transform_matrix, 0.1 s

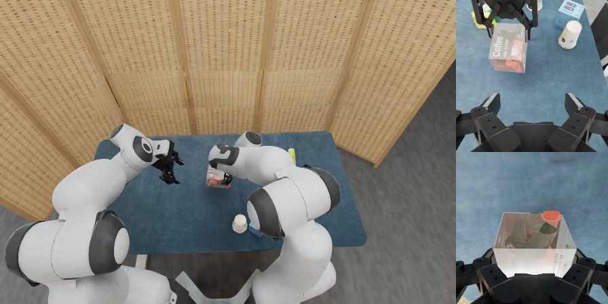R 496 -47 129, 5 36 -93, -99 11 -1, 82. L 448 141 242, -4 -54 -84, -100 7 0, 85. Camera -103 -50 1185, 57 -2 -82, -3 -100 0
right matrix: -0.102 -0.993 0.051 0.496 -0.928 0.114 0.356 -0.047 -0.359 -0.011 -0.933 0.129; gripper: 0.082
left matrix: -0.055 -0.998 -0.035 0.448 -0.840 0.066 -0.539 0.141 0.540 0.000 -0.841 0.242; gripper: 0.085

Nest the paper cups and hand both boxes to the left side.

right matrix: -0.100 -0.994 0.032 0.489 -0.934 0.105 0.341 -0.008 -0.342 0.004 -0.940 0.149; gripper: 0.042
left matrix: -0.075 -0.995 -0.066 0.496 -0.746 0.100 -0.659 0.104 0.662 0.000 -0.749 0.205
